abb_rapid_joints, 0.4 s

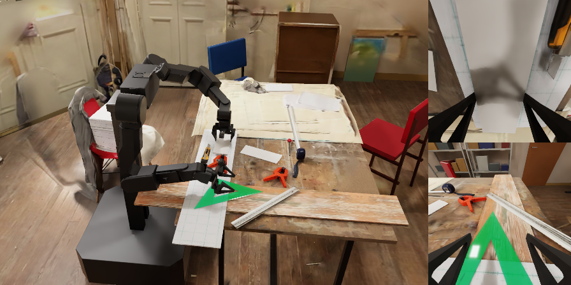R joints 4 4 -1 -106 -6 1 33, 444 -217 88, 94 3 -35, 3 -100 -2, 99. L joints 54 -45 -81 93 50 -42 -69, 366 214 33, -1 -1 -100, -100 4 1, 81. Camera 502 -1548 1223, -9 82 -56, 99 11 0
T_ROB_R: MoveAbsJ [4.0,4.4,-0.6,-106.2,-5.8,0.6,32.7], vmax, fine, tool0;
T_ROB_R: g_MoveTo 99.1;
T_ROB_L: MoveAbsJ [53.7,-45.0,-80.9,92.5,50.1,-41.5,-69.1], vmax, fine, tool0;
T_ROB_L: g_MoveTo 81.0;

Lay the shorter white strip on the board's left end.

T_ROB_R: MoveAbsJ [3.8,4.7,-0.8,-106.3,-6.1,0.7,33.1], vmax, fine, tool0;
T_ROB_L: MoveAbsJ [53.2,-44.5,-81.0,91.4,48.0,-40.8,-68.1], vmax, fine, tool0;
T_ROB_L: g_MoveTo 65.7;
